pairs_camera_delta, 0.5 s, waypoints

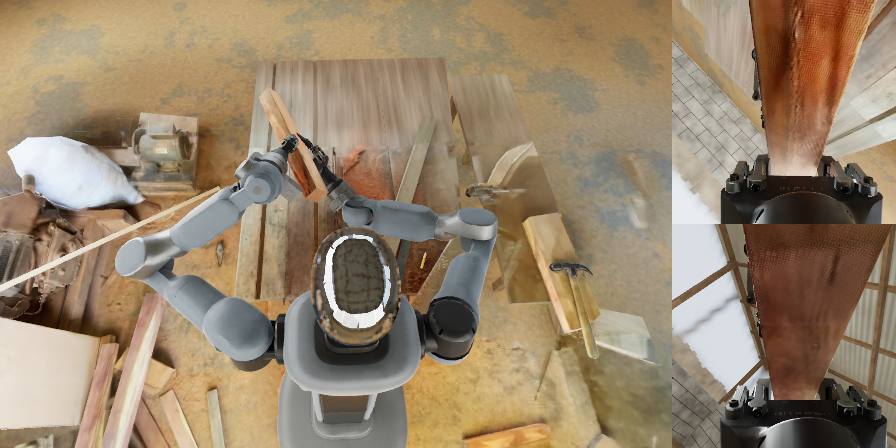R -129 -250 1104, -67 -73 -13, 71 -57 -42, 48. L -140 -243 1076, 9 -51 85, -70 57 42, 48. Camera 1205, 1 -48 -88

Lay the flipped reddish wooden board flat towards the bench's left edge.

R: position x=-6 y=+4 z=+0 rotation rx=-5.1 ry=-11.7 rz=+4.8 grip=-44 | L: position x=+4 y=+1 z=+2 rotation rx=-5.6 ry=-10.7 rz=+5.5 grip=-44
